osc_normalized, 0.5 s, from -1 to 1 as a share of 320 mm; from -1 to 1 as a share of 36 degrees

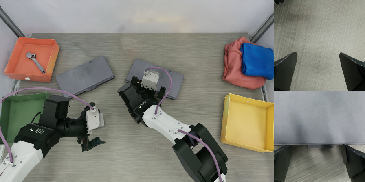R 465 -54 20, 77 -32 -55, -37 -93 4, 92. L 269 124 139, 14 -80 -59, -98 -21 5, 86. Camera 135 -7 863, 37 1 -93, 1 -100 0

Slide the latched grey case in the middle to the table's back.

[-0.001, 0.001, 0.000, 0.000, 0.000, 0.000, -0.99, 0.001, -0.002, 0.003, -0.008, -0.004, -0.002, -0.85]
